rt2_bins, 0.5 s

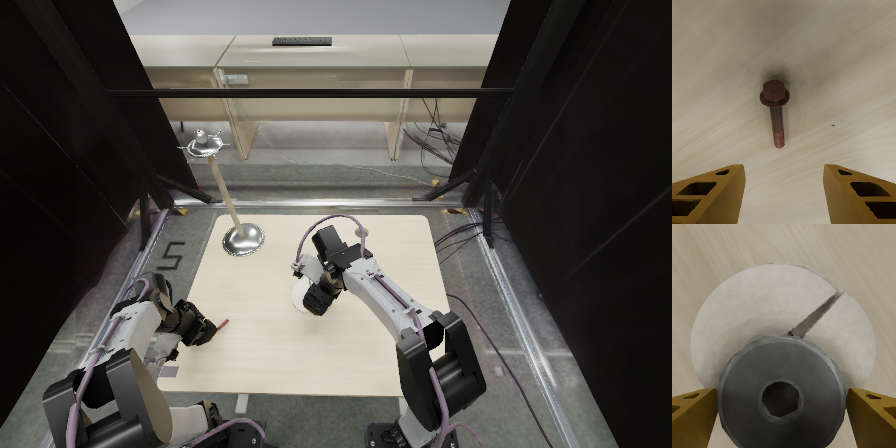R 311 -5 129, 17 34 -92, 88 -48 -1, 70. L 244 302 65, 28 -18 -94, 60 80 2, 42. Camera -43 -57 830, 64 2 -76, 2 -100 -1

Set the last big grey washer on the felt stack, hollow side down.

0 129 128 128 128 128 128 178 128 128 128 128 129 128 141
